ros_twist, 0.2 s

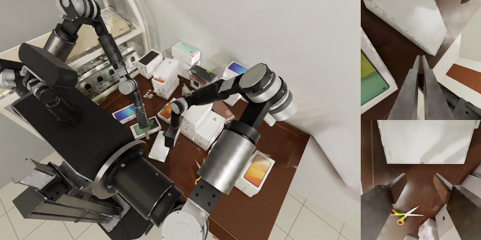R 257 -166 75, -14 1 -99, 93 33 -13, 44. L 208 -28 71, -35 -50 -79, -46 -64 62, 0. Camera -21 -430 918, 42 33 -85, 61 -79 0

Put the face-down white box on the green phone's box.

right_twist: {linear: {x: -0.001, y: -0.006, z: -0.119}, angular: {x: 0.00, y: 0.00, z: 0.00}}
right_gripper: {position: 0.044}
left_twist: {linear: {x: 0.007, y: -0.027, z: -0.114}, angular: {x: 0.00, y: 0.00, z: 0.00}}
left_gripper: {position: 0.000}
